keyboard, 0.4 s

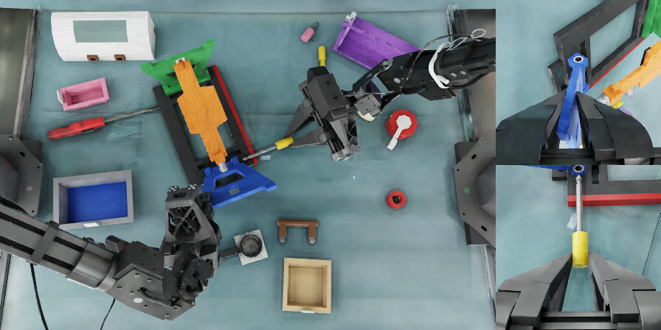R 84 753 252, -71 64 -29, -36 2 93, 13. L -72 714 128, 8 67 73, -20 -71 67, 8. Camera 783, 0 97 26, 100 0 0

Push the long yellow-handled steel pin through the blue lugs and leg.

R> f1 x13 L> x8
